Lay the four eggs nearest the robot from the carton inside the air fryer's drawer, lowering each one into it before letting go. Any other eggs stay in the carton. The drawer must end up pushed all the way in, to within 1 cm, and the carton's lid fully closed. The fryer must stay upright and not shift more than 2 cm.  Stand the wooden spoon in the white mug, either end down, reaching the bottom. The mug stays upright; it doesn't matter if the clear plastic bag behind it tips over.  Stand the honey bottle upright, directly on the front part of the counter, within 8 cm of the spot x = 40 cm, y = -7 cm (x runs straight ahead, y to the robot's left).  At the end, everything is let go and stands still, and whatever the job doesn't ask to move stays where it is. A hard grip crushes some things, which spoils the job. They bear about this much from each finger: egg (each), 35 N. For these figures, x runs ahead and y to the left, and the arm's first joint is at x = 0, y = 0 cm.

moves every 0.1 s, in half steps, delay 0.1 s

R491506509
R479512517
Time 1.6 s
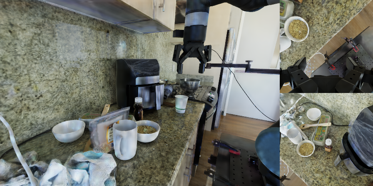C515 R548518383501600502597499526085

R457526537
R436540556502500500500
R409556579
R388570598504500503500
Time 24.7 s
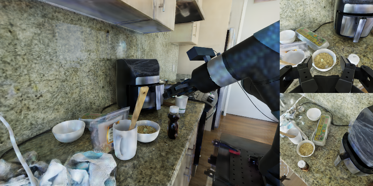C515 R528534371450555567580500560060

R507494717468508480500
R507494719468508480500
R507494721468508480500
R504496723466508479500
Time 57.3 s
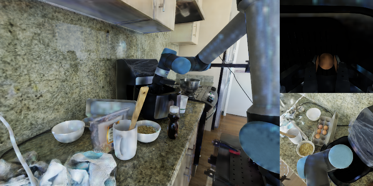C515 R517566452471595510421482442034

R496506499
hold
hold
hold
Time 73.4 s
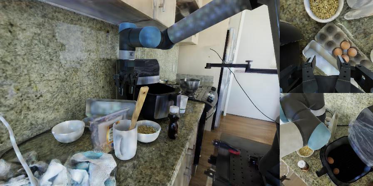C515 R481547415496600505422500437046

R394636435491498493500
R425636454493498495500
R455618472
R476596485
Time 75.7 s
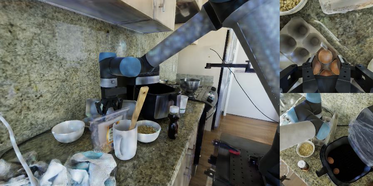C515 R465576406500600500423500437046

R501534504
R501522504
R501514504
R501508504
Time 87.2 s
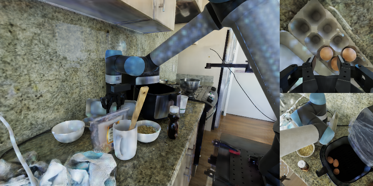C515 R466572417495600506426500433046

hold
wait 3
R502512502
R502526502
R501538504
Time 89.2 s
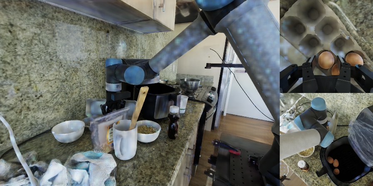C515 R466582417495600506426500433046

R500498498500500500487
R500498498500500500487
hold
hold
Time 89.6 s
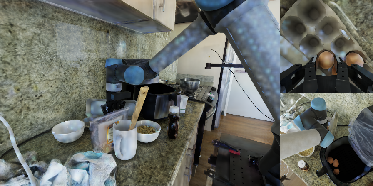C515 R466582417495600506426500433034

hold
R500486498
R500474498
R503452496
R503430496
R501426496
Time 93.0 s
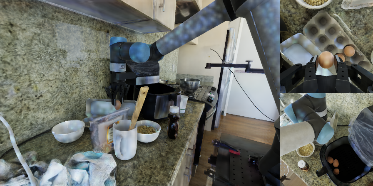C515 R475554419495600507425500434034

R632340538505508505500
R639350547507508505500
R648384568509508507500
R656416586511508510500
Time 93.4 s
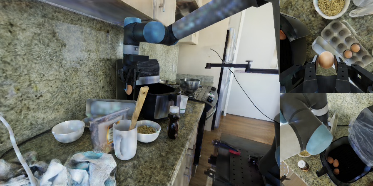C515 R489537423493599509423501436034

R663448607513508510500
R668470619515506512500
R663494625515506512500
R655510624515506512500
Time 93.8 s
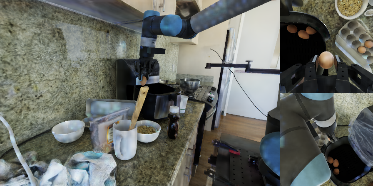C515 R508529435490598514421501439034

R619556607513504510500
R585596588509504507500
R548636567505502505500
R517666551
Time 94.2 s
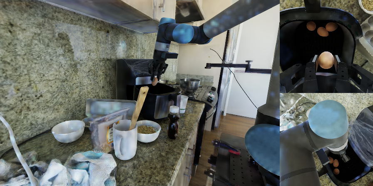C515 R523534448486597520420500441034

R501668538
R492658529
R491632523
R492608517
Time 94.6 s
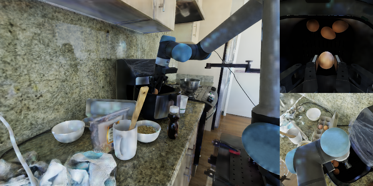C515 R524553454485597521419500441034

R492586513
R492568511
R495548507
R496532503
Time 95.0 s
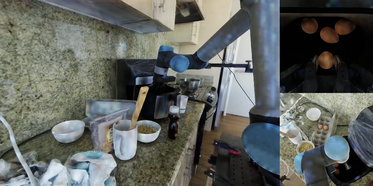C515 R523563456485597521419500441034

R498522502
R498514500
R498510500
R498508498
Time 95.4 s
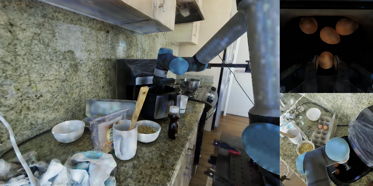C515 R523566456485597521419500441034

R498506498
R498504498
hold
hold
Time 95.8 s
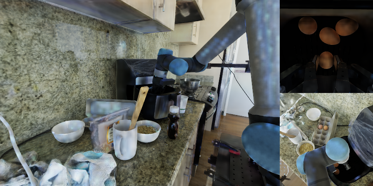C515 R522567456485597520419500441034

hold
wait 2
R502500500500500500512
R502498500500500500512
R502498500500500500512
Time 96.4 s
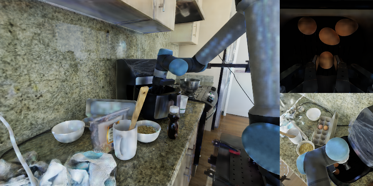C515 R522567456485597520419500441034

R502498500502500500512
R502484498
R505470495
R510436489
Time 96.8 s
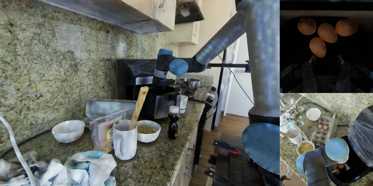C515 R522567456485597520419500441046

R515406482
R519366476
R522334471
R506332458498506500500
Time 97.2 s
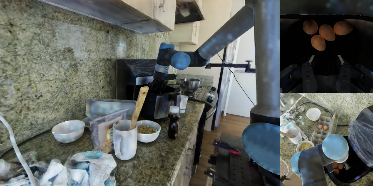C515 R524557453485597521419500441046

R487338446496512499500
R444378420490526499500
R406414401484536496500
R374448386482546496500
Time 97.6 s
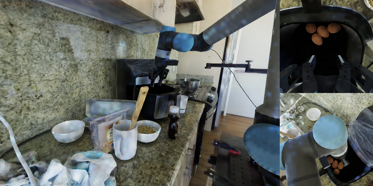C515 R522540447486597519417499445046

R353472379478552495500
R340498402480554495500
R334518427482556496500
R330542475487554494500
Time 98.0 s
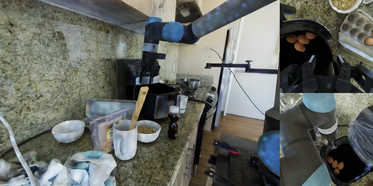C515 R506535434491599513407496463046

R326560515489554494500
R326574547491552493500
R327584570493550493500
R343582572495544493500
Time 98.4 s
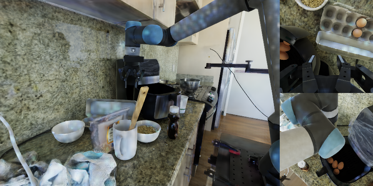C515 R485541434496599509401497485046

R359576570495540493500
R390562556497532496500
R416548543497524496500
R446532527498516498500
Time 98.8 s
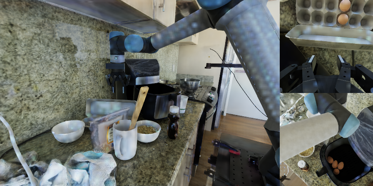C515 R468550442500600507400500502046

R468520516500510498500
R483510510
R489506505
R494504503
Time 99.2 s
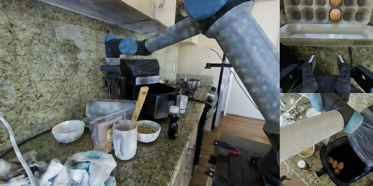C515 R463553445501600507400500508046

R496502501
hold
hold
hold
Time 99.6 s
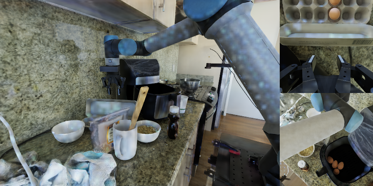C515 R463553445501600507400500508046

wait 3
R502514500
R502526502
R501552504
R501576506
R501586506
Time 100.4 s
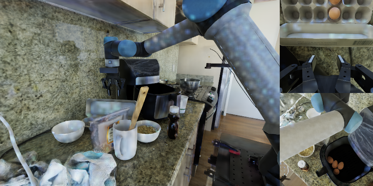C515 R463556445501600507400501508046

R503588506
R503560494
R502532482498498500500
R499500460494498501500
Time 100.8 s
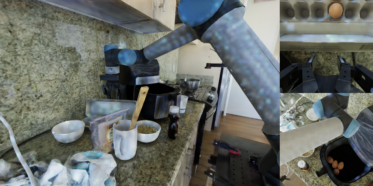C515 R463565445501600507400501508046

R498480439490498501500
R495468419488500502500
R495462404486500502500
R494470392490500503500
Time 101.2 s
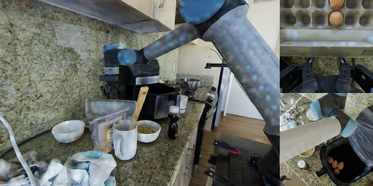C515 R462564438501600503400501507046

R493478386492500501500
R493496384
R493510386
R495528390
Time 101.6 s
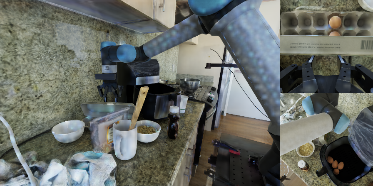C515 R461563426501600500400501507046

R494542396
R494554410
R494560423
R498552443
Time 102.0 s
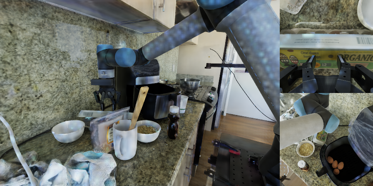C515 R460569413501600499400501507046

R497544459
R499530476
R500520486
R501512492
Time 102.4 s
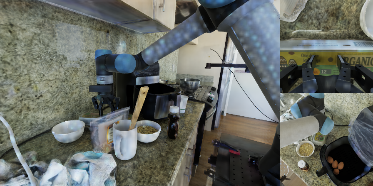C515 R460573409501600500400501507046

R501508494
R503506496
R502504498
hold
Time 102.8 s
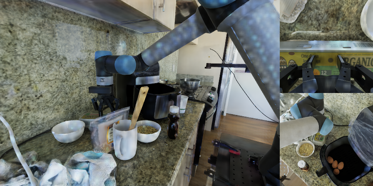C515 R460574408501600500400501507046

hold
hold
hold
R502488498500500500514
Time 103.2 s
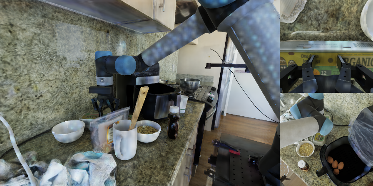C515 R460574408500600500400500507046

R502474498500500500514
R504442499500500500514
R508410501500498500514
R538384505506490503500
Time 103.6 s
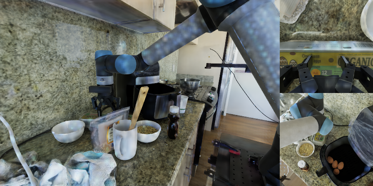C515 R460573408501600500400501507060

R567368509509482505500
R609370515513472506500
R643378517517464508500
R667386518519458509500
